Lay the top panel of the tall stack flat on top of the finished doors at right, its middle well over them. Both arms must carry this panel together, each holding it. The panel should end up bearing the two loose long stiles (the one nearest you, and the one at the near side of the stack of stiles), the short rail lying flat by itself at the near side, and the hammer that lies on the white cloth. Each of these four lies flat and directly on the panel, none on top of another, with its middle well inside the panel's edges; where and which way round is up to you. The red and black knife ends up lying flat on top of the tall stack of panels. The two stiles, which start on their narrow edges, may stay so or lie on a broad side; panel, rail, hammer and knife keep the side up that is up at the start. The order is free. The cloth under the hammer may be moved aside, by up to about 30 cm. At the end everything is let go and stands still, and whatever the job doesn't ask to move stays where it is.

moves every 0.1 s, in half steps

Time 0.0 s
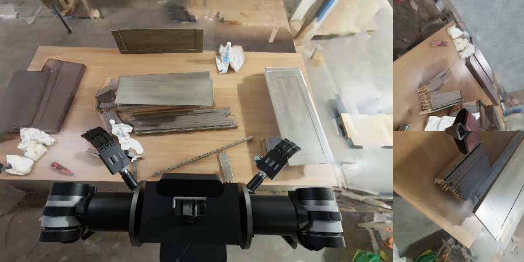C564 R614790345501540592600502498117e616779239 L373773352499536593594532489122e361779249

L503498530497512504495
L508496561496524504495
L509492594494534505500
L511488617490540507500
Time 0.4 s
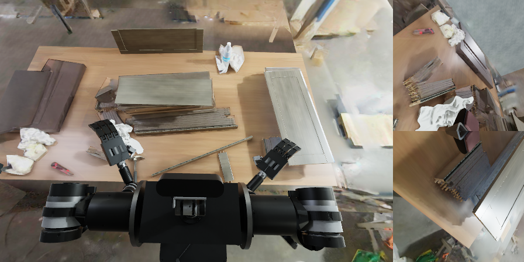C564 R614790345501540592600502498117e616779239 L376772368517541589588534468117e351776256

L511486626488540508500
L515484629489538505500
L515484629485534501500e459478574
L517484628481530498500e472478583
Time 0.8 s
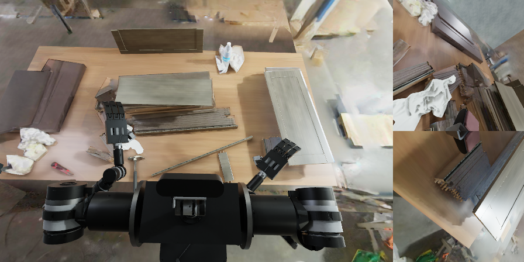C564 R614790345501540592600502498117e616779239 L380771393537551578576531443117e340772269

L521482628480522492500
L524480629478516491500
L531478630473510487500
L534476631471506483500
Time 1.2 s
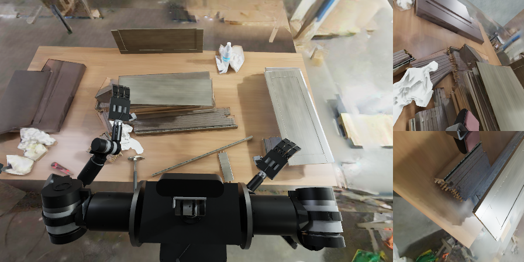C564 R614790345501540592600502498117e616779239 L386768423551562559569511429117e339763299

L540474630470502479500
L539476628469498478500e525406657
L541474627468496476500e534390650
L536472627466494477500
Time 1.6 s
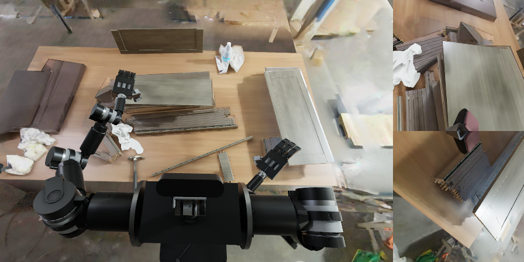C564 R614790345501540592600502498117e616779239 L394765450562566544570480431117e346745330

L536476605471494478500
L530480583479494484500
L516490546489498492500e522438545
L506494513e495468516
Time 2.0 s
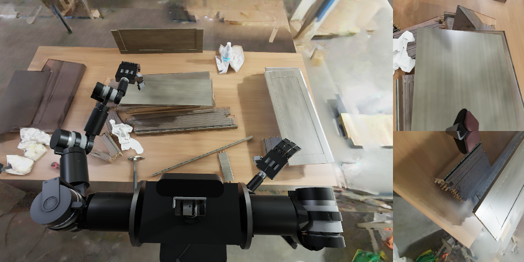C564 R614790345501540592600502498117e616779239 L400763464567565537569465436117e355730345

L494498501
hold
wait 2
L500516500
L500530500
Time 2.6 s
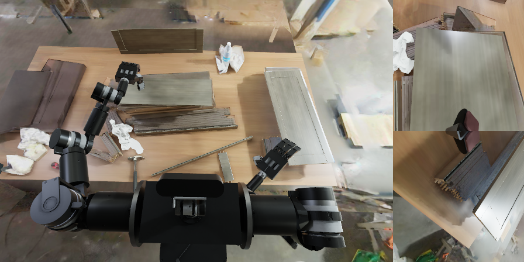C564 R614790345501540592600502498117e616779239 L399764464567565537569465436117e355730344

L498536501
L498536501e497502499
L500532500e497500499
L498524501
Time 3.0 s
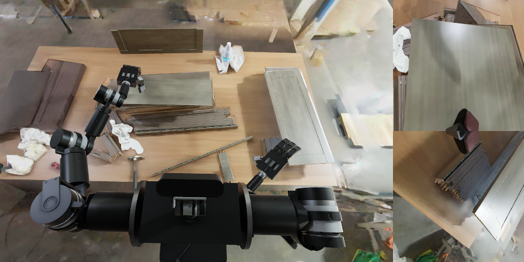C564 R614790345501540592600502498117e616779239 L399771465567565537569465436117e355732344

L499520498
L499516498
L500512496
L499510489
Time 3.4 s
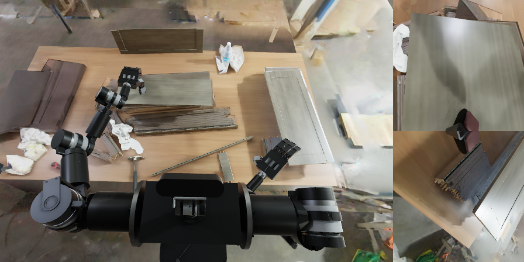C564 R614790345501540592600502498117e616779239 L399774464567565537569466436117e354733343

L498506479
L498504470
L494502456
L489502447
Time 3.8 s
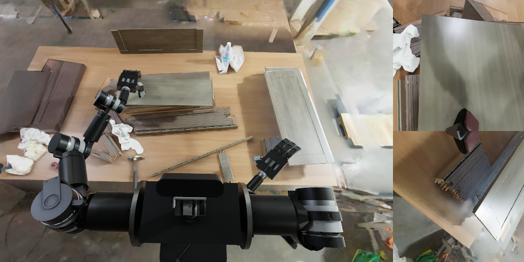C564 R614790345501540592600502498117e616779239 L398775456567565537569465436117e350737339

L488502444
L489502443
L491502446
L492502448
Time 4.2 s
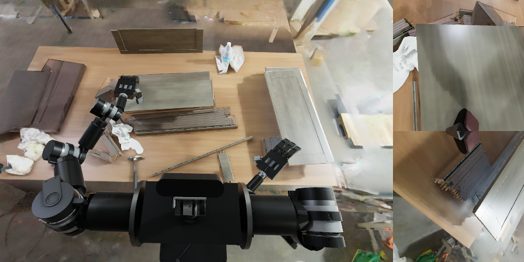C564 R614790345501540592600502498117e616779239 L396775444567565537569465436117e343740333

L495474462
L500446478
L507450438
L510470390e461502470
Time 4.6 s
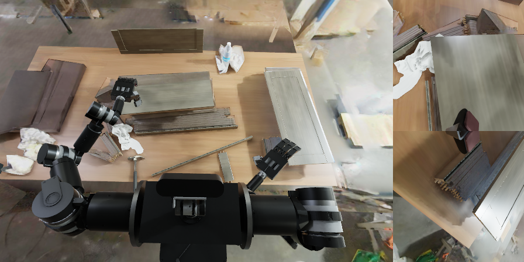C564 R614790345501540592600502498117e616779239 L397766432567565537569465437117e338740329

L509480375e460506464
L508478376
L509478375499498498500
L508478373501498497500
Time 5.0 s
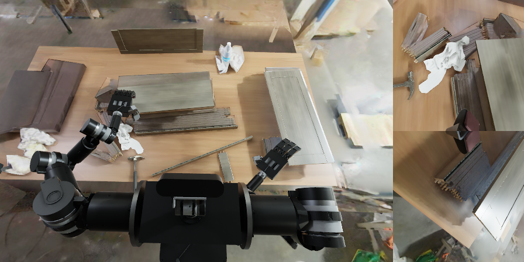C564 R614790345501540592600502498117e616779239 L399762404567564538569464437117e332743322

L502482383504490485500
L493488392504482471500e521582420
L483498439504476462491e532598402
L479514479501470453491
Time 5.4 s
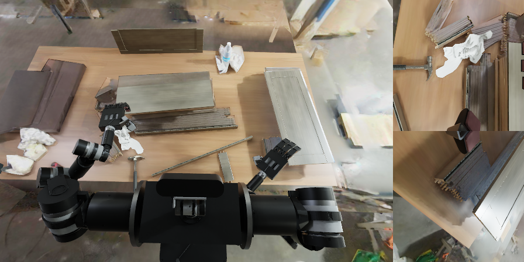C564 R614790345501540592600502498117e616779239 L397760387574546550568449447108e334756307

L473514500502470454495
L472514507503470456494e507538429
L471514510503470456496e515540430
L473516509504470454494
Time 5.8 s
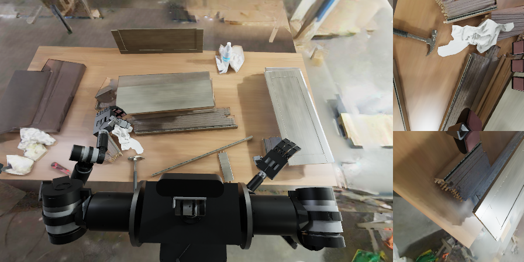C564 R614790345501540592600502498117e616779239 L392762390571517568556428459097e336764293

L470516508505468457495
L470518506504468458494
L470520506506468459495
L470520506510464462494
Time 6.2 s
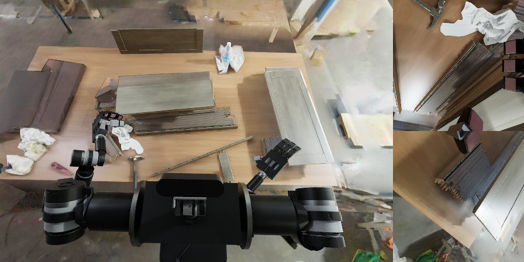C564 R614790345501540592600502498117e616779239 L385764392553492585540414467085e341769281

L470524503510460466494e568542444
L468526503512458470493e581542447
L469528500515456472495
L469528500515456477493
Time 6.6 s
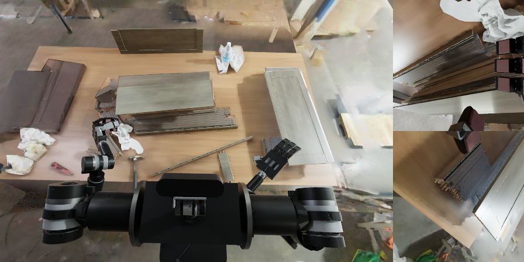C564 R614790345501540592600502498117e616779239 L377769393518472594530410468072e357777272

L471530496514454479495
L471530496516452483493
L471530496515452486494
L471532496514450488492
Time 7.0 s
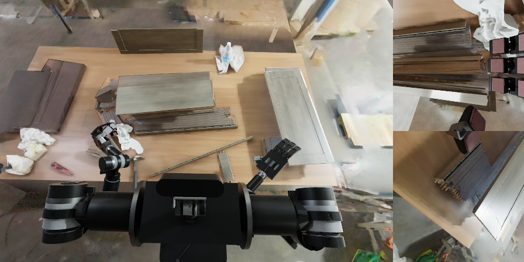C564 R614790345501540592600502498117e616779239 L369775392478461589530410468059e376781270

L472528498514452488496e596502522
L475526499514456488494
L481522498511464490500
L487516500508474494500
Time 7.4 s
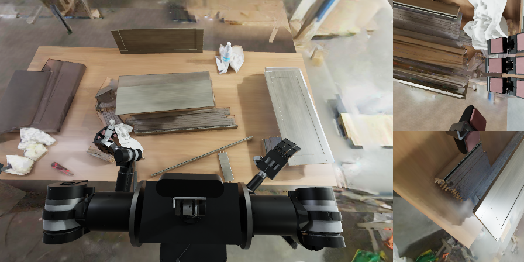C564 R614790345501540592600502498117e616779239 L364780392450455574533411469054e391780275

L492506502505488497500
hold
hold
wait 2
L505500529500496500500
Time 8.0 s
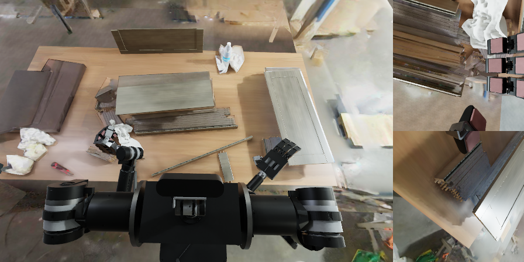C564 R614790345501540592600502498117e616779239 L364781393447455571534411469054e394779279

L512500556500492500500
L519496584500492500500
L521496601500490500500
L519496596500492500500
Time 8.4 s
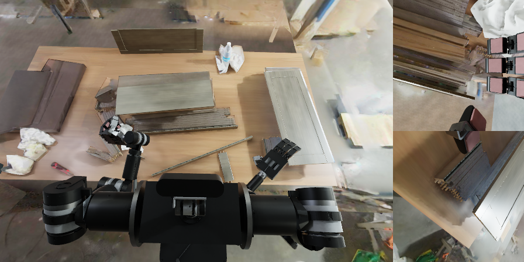C564 R614790345501540592600502498117e616779239 L367781410442455568536411471054e400773297

L516496586500496500500
L511496572
L509496563
L507498541500500500493
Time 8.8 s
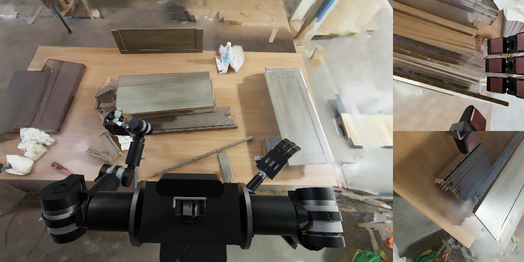C564 R614790345501540592600502498117e616779239 L369781425441455567536411472050e403766312

L504498522500500500493
Re491498491 L501500511500500500478
Re490498489 L500500504500500500477
L500500500500500500480
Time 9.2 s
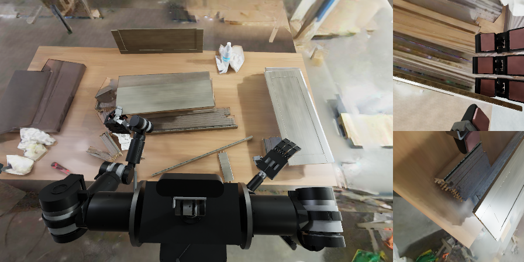C564 R614790345501540592600502497117e615779238 L370781427441455567536411472012e403764314

L500500500500500500476
hold
L500502500
L513500494500508500500
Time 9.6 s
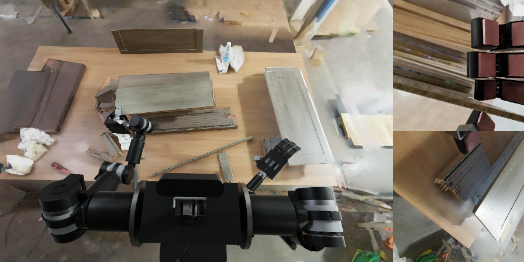C564 R614790345501540592600502498117e615779238 L370781427442455568536411471000e403765313

L525500488500516500500
L536502478500524500500
L543502474500530500500
R483496511502500513500 L553504467500536500500
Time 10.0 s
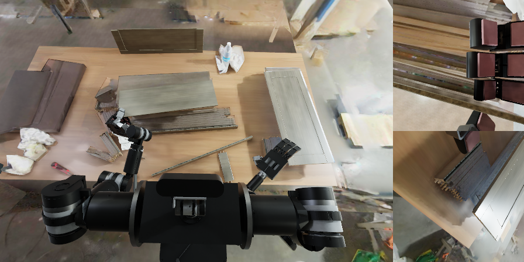C564 R613790345501539592600504498117e614779238 L379780423457455578530411465000e399772300

R466492521505500524500 L562502463500540500500
R447486533510500538492 L565502461500544500500
R432482543511498548492e440504523 L565504461500546500500
R423480547511498553495e434502524 L565504459500544500500
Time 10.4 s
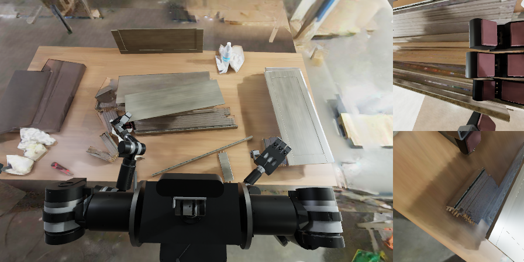C564 R600787353489532594594534500106e604780243 L394780415486455588516411457000e389779283

R419480544511498555493 L565502461500544500500
R413478545513498554494 L565500461500546500500
R410480544511496555494 L565502461500546500500
R404482541512494556495 L565502461500546500500
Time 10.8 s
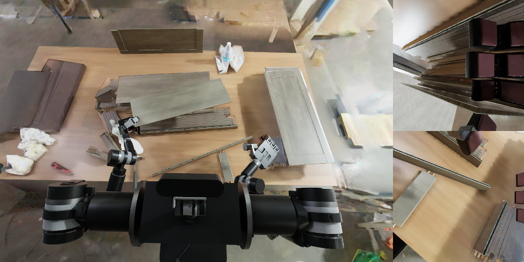C564 R581784362476515596572570507093e593780249 L409780407517455587500411454000e374780273

R401482538513494554493 L565502464500546500500
R390486530512490552494 L565500464500544500500
R383488525512486552493e469492495 L565500464500544500500
R377490517509482549494e476494492 L565500464500546500500
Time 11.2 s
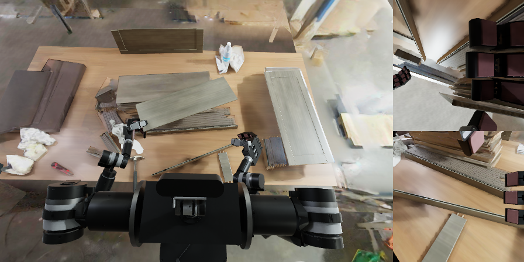C564 R556780369465494594537591520080e587779251 L425780398547455576484411457000e357777273

R373492509506480548493 L564500466500546500500
R371494501504476545494 L564500466500546500500
R373498496503470538492 L564500466500544500500
R375498491502468535495 L563500469500544500500
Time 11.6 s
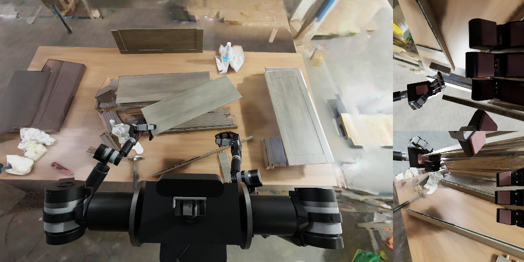C564 R527779369452477585501596526066e586779251 L440780390570455555470411465000e342771283

R376498488501468533493 L563498469500544500500
R399500490500474527500 L552498474500536500500
R423502494499480521500 L546498480500530500500
R461500497501490511500 L535498485500524500500
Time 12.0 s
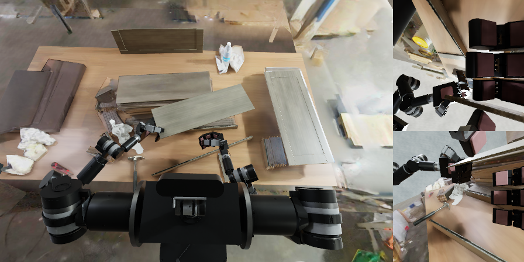C564 R508778367443467576478594525063e588780255 L451780384582455534462411475000e334763296

R493500499 L528498488500520500500
L515500495500510500500
hold
hold
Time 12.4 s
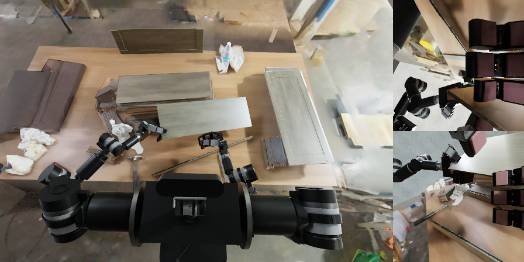C564 R507779367443467575478594525063e588780255 L454780383584455529460411477000e333760301

hold
hold
hold
hold
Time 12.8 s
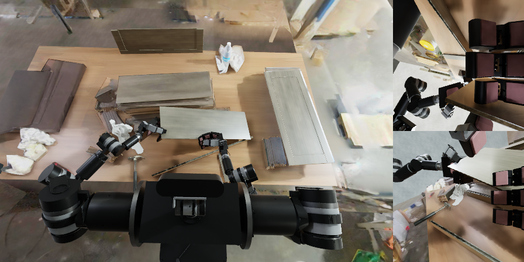C564 R507779367443467575478594525063e588780255 L454780383584455529460411477000e333760301

hold
hold
hold
hold
R517516498494508505495
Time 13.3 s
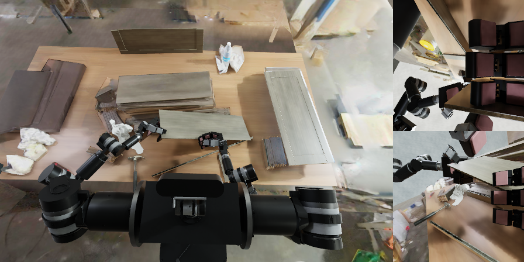C564 R508779367444467576477594524060e588780254 L454780383584455529460411477000e333760301

R534530497487516509495
R550548493480526514500
R564558493476534519500
R553562494473538518500
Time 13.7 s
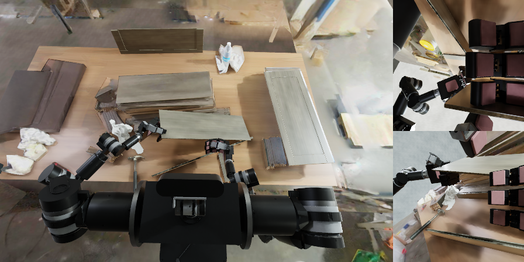C564 R520789366466475591471594515057e583777245 L454780383584455529460411477000e333760301

R538556497475542517500
R512548501478546515500
R492542506482548513500e418470510
R477530516487540509500e435480541
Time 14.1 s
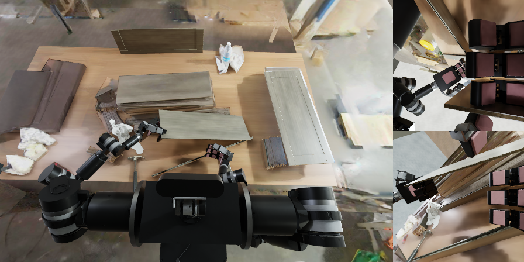C564 R522800367503487599465593513057e567771243 L454780383584455529460411477000e333760301

R471518528489532505500
R458504541494522501500
R447492551498514496500e459484592
R450490556499510498500e484496604
